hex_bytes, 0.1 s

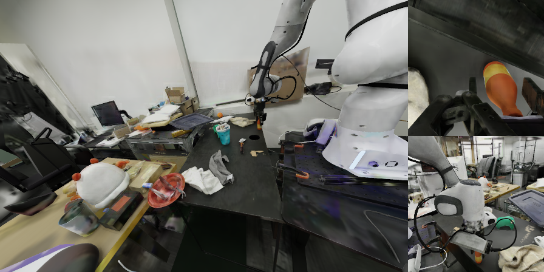R 342 408 818, 0 100 0, 9 0 -100, 56. Camera 463, -11 46 88, 97 22 0

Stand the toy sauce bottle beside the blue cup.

800800800800800800689
